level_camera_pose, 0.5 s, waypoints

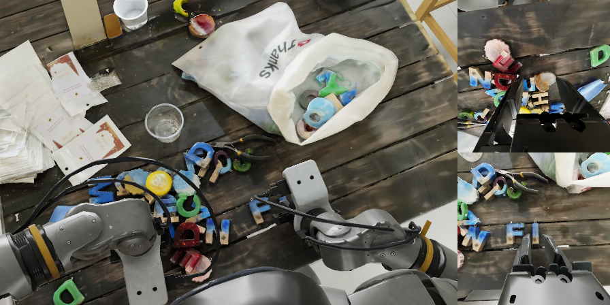R 104 656 129, -21 86 47, 94 5 34, 20. L -131 640 45, -6 99 -13, -96 -10 -25, 51. Camera 701, 0 95 32, 100 0 0
R526664282479586547594505534020 L467660261494599487404490475051

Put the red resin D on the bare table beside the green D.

L483661269488598488401487496052
